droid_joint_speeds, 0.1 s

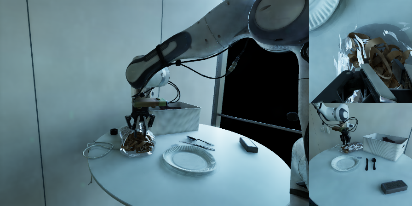R joints 18 7 -11 -112 0 118 23, 577 74 84, -1 0 -100, 29 96 0, 42. Camera 23 467 343, 75 -64 -16, -65 -76 4

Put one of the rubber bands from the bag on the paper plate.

[0.00, -0.01, 0.00, 0.01, 0.00, -0.02, -0.01, 0.53]
